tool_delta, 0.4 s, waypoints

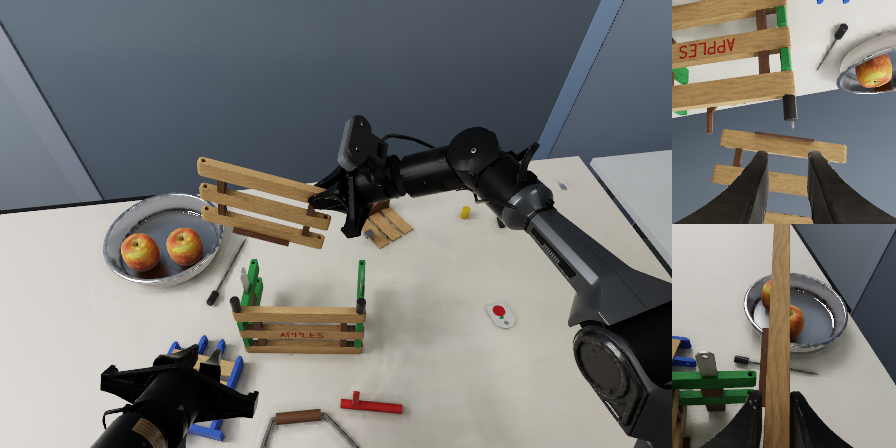R -28 464 449, -85 50 18, 16 -7 98, 12. L -161 513 221, 7 62 78, -98 -9 15, 23. Camera 746, 0 76 65, 100 0 0

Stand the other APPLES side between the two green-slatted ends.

R386525523513481496488 L500500500500500500501
